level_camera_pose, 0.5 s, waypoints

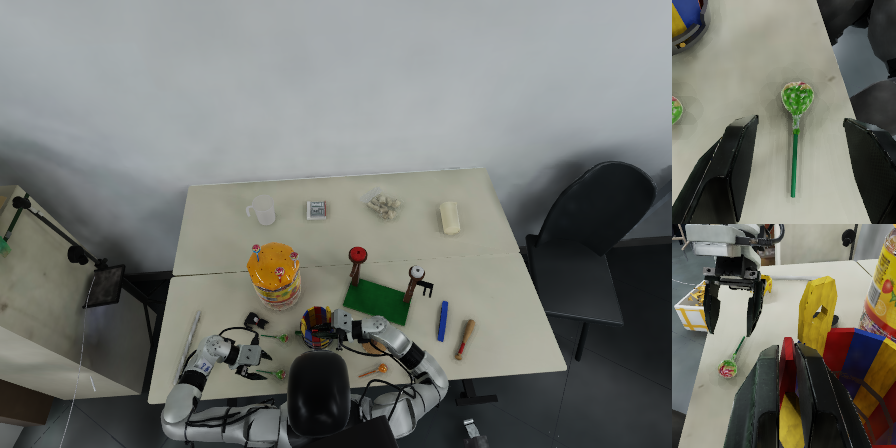R -55 1006 336, -98 21 2, 3 4 100, 7. L -196 1101 264, 74 66 -14, -17 -2 -99, 48. Camera 1159, 0 82 57, 100 0 0
R486752334402521502503504600007 L451775316574566486483498401048

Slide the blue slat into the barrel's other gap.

R486752334402521501502504600022 L451775316574566486483498402048
